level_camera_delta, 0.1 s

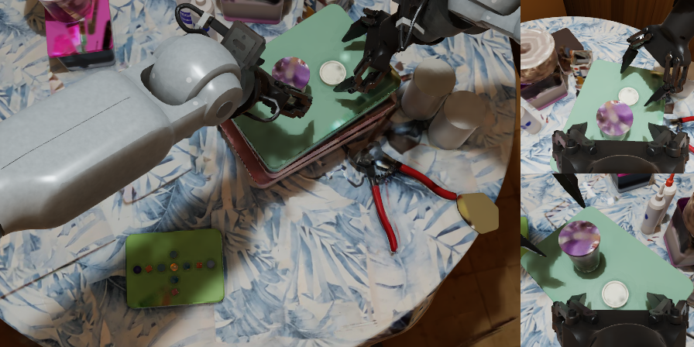R 128 910 471, -47 88 8, 18 0 98, 89. L 37 854 418, 38 81 44, 77 -1 -64, 89. Camera 1123, 0 95 30, 100 0 0

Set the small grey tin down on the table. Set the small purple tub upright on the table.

R500500500 L500499506500502502500
